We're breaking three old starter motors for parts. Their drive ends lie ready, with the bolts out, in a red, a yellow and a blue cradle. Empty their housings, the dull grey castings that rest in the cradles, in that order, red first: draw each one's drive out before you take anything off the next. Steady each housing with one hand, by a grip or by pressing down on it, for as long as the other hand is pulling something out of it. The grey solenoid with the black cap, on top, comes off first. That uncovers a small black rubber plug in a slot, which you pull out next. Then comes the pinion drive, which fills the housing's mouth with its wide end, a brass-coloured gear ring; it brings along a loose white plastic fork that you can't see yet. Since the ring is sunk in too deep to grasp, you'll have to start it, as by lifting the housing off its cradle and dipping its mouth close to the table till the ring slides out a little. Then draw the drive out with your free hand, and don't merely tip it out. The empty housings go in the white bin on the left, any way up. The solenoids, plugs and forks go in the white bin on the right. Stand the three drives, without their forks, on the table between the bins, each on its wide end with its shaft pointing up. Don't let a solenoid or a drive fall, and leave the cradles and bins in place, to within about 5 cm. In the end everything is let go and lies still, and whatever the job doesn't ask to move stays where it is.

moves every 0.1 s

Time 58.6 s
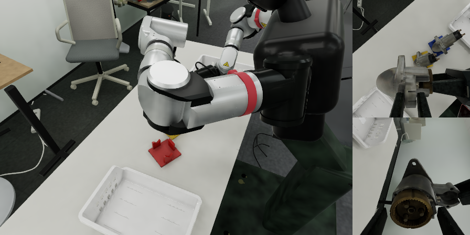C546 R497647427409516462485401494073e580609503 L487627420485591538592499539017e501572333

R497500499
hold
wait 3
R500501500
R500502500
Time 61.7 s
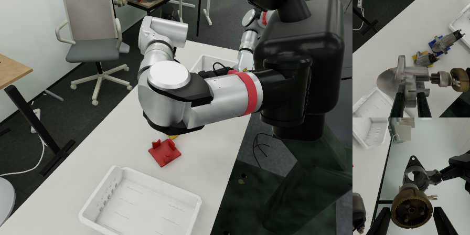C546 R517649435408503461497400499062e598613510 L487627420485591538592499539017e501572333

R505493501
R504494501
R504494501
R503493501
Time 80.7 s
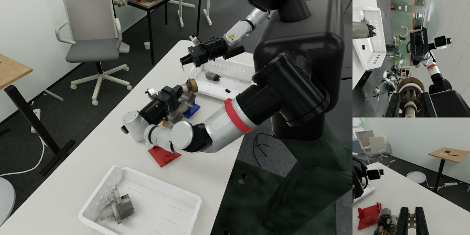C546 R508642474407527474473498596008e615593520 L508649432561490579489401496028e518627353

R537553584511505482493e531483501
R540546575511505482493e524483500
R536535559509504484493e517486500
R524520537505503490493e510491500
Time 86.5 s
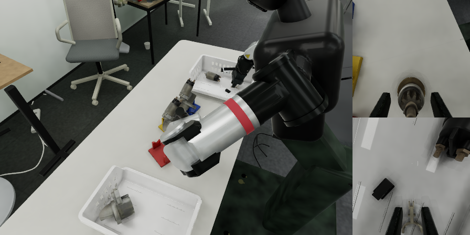C546 R592721531474597502507500600025e641608509 L533708409532586539577500437056e512615333

hold
R501496500 L499495498
R501491500 L497489496
R501489502 L495486496
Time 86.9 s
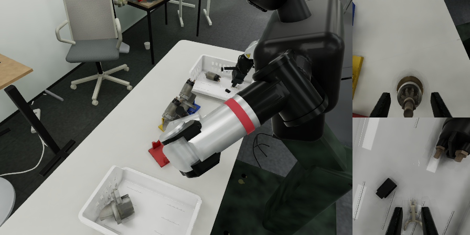C546 R592719530474597502507500600025e642606510 L533706408532586539577500437056e511613332

R501488502 L495485497
R501488502 L496485497e493486497
R502489502 L495485496e493485497
R502492502 L496490497
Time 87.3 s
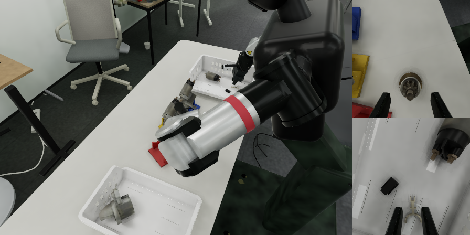C546 R592715531474597502507500600025e643603511 L531700407532586539577500437056e509608330

R501496502 L498496499
R500498502
R500499501
hold
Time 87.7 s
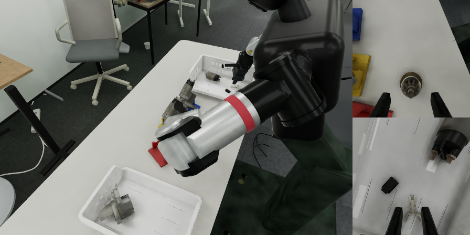C546 R592714531474597502507500600025e643602511 L531700407532586539578500437056e509608329

L499500499499498499500e500499500
L499500499497494497500e499499500
L498500499495489494500e499498501
L497499499493484491500e498497502
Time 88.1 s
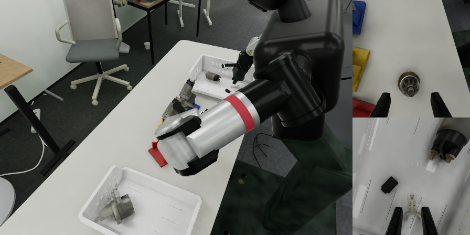C546 R592714531475597502507500600025e643602511 L531699406533586539584492447056e509607330

L496499499492479489500e498497502
L495498499490475487500e498496502
L494498500489472485500e497496502
L493497501488470484500e497496503
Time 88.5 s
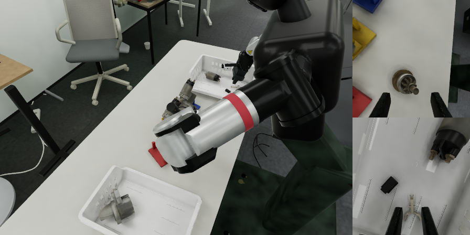C546 R592714531474597502507500600025e643602511 L530699406536585539593470479056e508606331

L492497501487469484500e497496503
L491496502487469484500e497495503
L491495503487469483500e497495503
L491495504488469484500e497496502
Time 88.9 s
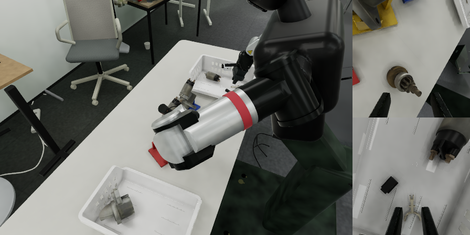C546 R592714531474597502507500600025e643602511 L527696407539582541577446534056e506604332

L491495504488471485500e498496502
L491495504489474486500e498496502
L491495504491478488500e498496502
L493496503493482490500e498497501
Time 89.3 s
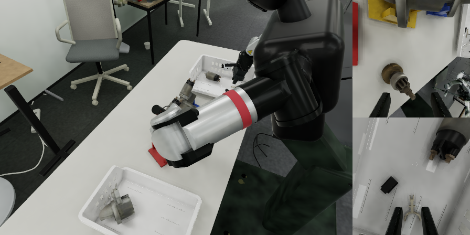C546 R592714531474597502507500600025e643602511 L524694409540580544547441566056e506603333

L495497502495486493500e499497501
L496499501497492496500e499498500
L498500501499497499500e500500500
hold
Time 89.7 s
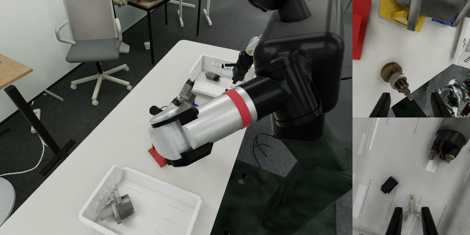C546 R592714531474597502507500600025e643602511 L522694409540580544537442572056e505602333

hold
hold
hold
L497500502499497498500e500501502
L491501504495490495500e498501506
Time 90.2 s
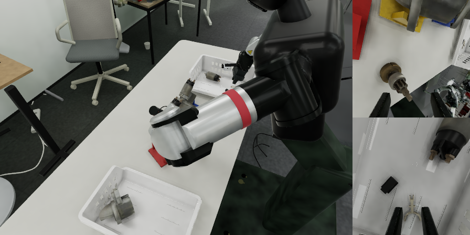C546 R592714531474597502507500600025e643602511 L522694409540580545535441573056e505602333

L481502508490482491500e497500512
L473502512488475487500e496500518
L467500517486469484500e495500522
L463497521486466482500e495499525
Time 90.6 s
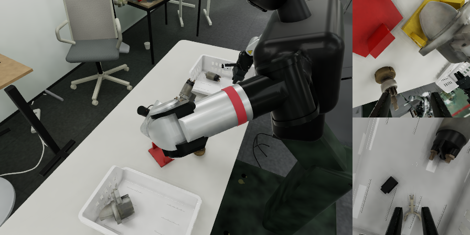C546 R592714531474597502507500600025e643602511 L510694415539579547487455588056e504602341

L460491526488464482500e496498527
L459488527489465482500e496496526
L461485527491468483500e497496525
L466483525494473486500e498496521
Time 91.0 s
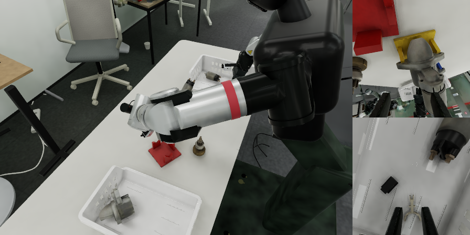C546 R592714531474597502507500600025e643602511 L494689426535576554436477573056e502601350

L474485520497480490500e499496516
L484491512498488494500e499497510
L494497504499496498500e500499504
hold
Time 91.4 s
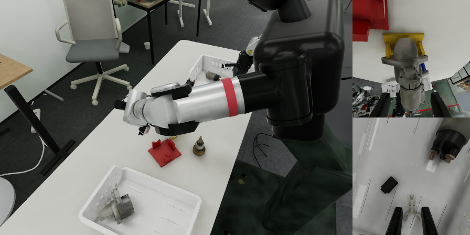C546 R592714531474597502507500600025e643602511 L488685430532575558424484563056e502600354

hold
hold
hold
R500496500 L502504504500500500516
R500493500 L504508507500500500516
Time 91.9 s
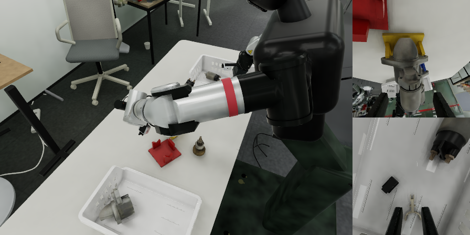C546 R592713531474597502507500600025e643601511 L488686430532575558424484563063e502601355

R500491501 L506511509500500500509
R501491500 L505511509
R501491500 L506510509
R501492501 L505509508
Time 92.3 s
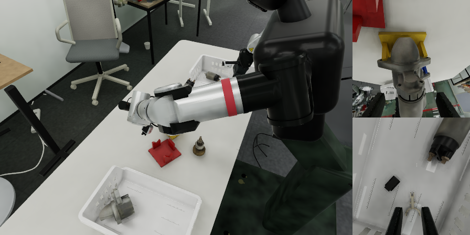C546 R592709531474597502507500600025e644597512 L491690434532575558424484563072e504604359

R500492501 L504509507
R500495500 L502505504
R501495500 L503504504
R501493500 L502505504
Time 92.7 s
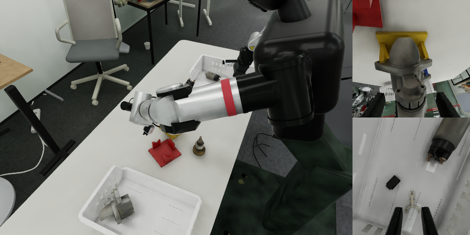C546 R592707531474597502507500600025e644594513 L492693436532575558424484563072e505606361

R500492500 L503506505
R500492500 L502506504
R501493500 L502505504
R501494501 L502504504
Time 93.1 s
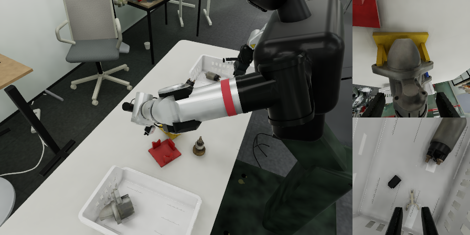C546 R592704531474597502507500600025e644591514 L493695438532575558424484563072e506608363

R501495500 L502503504
R500495500 L502503503
R500497500 L502503502
R500497500 L502502501
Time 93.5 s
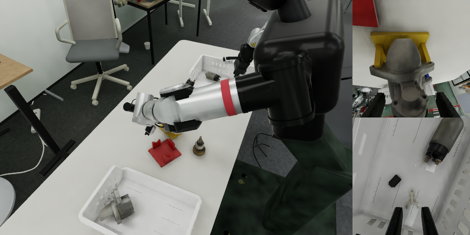C546 R592702531474597502507499600025e644590514 L493696439532575558424484563072e507609364

R500496500
R500496500
R500496500 L500500501
R500496500
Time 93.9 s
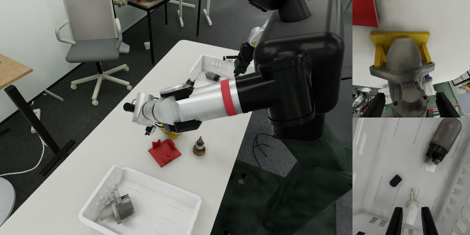C546 R592701531474597502507500600025e644588515 L493696439532575558424484563072e507610365

R500496500 L500501501
R500496500
R501496500 L501501501
R501496500
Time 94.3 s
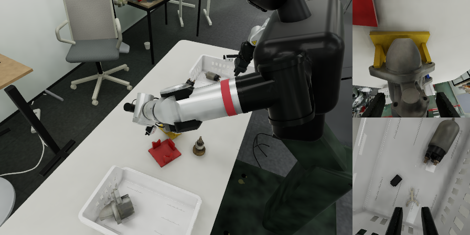C546 R592699531474597502507500600025e644586515 L494697439532575558424484563072e507610365

R501497500
R500499500500500500540 L500500500500501500460
R500500500500500500540 L500500500500501500460
R500500500499500500526 L500500501500500500460
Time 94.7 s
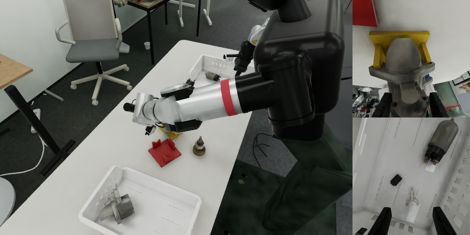C546 R593698531474597502507500600062e644585515 L493697439532575558424484563052e507610365

R500500500499500500507 L500500500500500500460
L500500500500500500460
L500500500500500500460
hold
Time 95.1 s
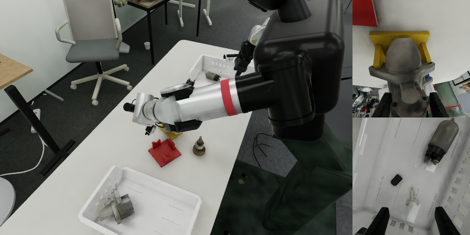C546 R593698531474597502507500600066e644585515 L493697439532575558424484563052e507610365

hold
hold
hold
hold
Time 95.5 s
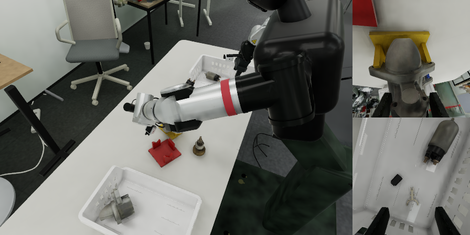C546 R593698531474597502507500600066e643586515 L493697439532575558424484563052e507610365

R492501493498500501500e500505499
R471504473493500504500e499517498
R442503447487499508500e494533497
R417496423482497510500e486546495
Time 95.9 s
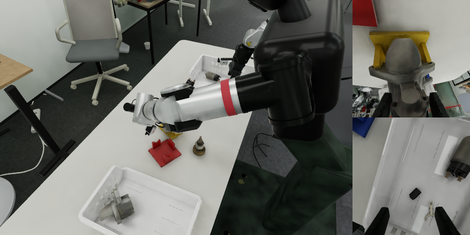C546 R579700516470595489506513599066e641594514 L493697439532575558424484563052e507610365

R402483409480493511500e475554492
R397468401480490513500e464555490
R404455403483487513500e456550488
R422450412487486511500e454541487
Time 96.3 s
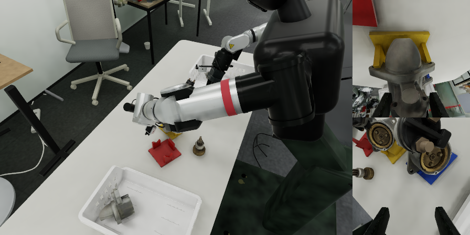C546 R543687478462584461489538592066e629614510 L493697439532575558424484563052e507610365

R443454430491488509500e459529488
R466468456495492506500e472516492
R485486482498497503500e488506497
R496497496
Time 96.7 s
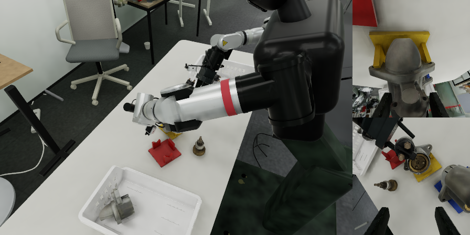C546 R531677463461578452478543588066e619620507 L493697439532575558424484563052e507610365

hold
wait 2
R493502498502497501500e493504498
R477507493508490505500e475512490
R457511485516481509500e453520481
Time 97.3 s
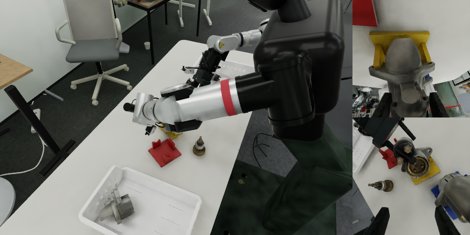C546 R528679462461580454471537588066e615623505 L493697439532575558424484563052e507610365

R444509473520475510500e436520471
R440502464522473509500e429514465
R448496463520475508500e437506466
R466493472513483505500e459500476
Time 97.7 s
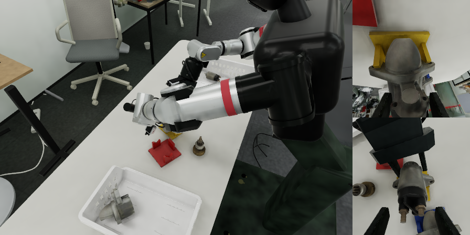C546 R507682451465588467437504578066e590628492 L493697439532575558424484563052e507610365

R486496487505493502500e482499489
R497499497
hold
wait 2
R498506499
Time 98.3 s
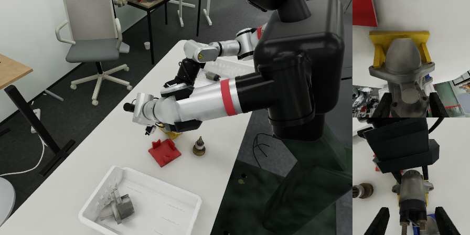C546 R503681448465588469433500574066e585628489 L493697439532575558424484563052e507610365

R495511497
R494512495500499501500
R494510495
R495510495
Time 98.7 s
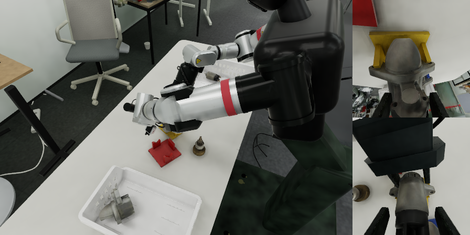C546 R501686446465588469432499573066e584629487 L493697439532575558424484563052e507610365

R497505497
R498502498
R498502499
R498501499500500500460
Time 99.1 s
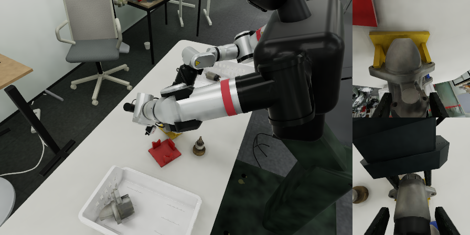C546 R501687445465588469432499573059e584630486 L493697439532575558424484563052e507610365

R499500499500500500460
R499499499500500500460
R499499499500500500460
R499499499500500500460
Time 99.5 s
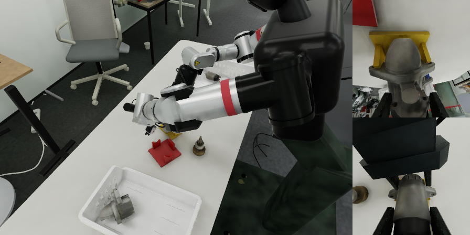C546 R501688445465588469432499573049e583630486 L493697439532575558424484563052e507610365

R499499499500500500460
R503495502
R506491505
R505492506
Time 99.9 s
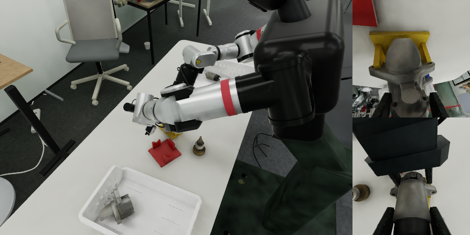C546 R502686446466589469432499573049e584629487 L493697439532575558424484563052e507610365

R503490506e503493512
R504487506e503492513
R504484508
R504484507
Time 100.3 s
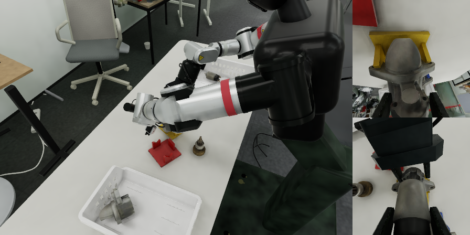C546 R505682448466589469432500573049e586627491 L494697439532575558424484563052e507610365

R503486506
R501492504
R499496502
R499497501
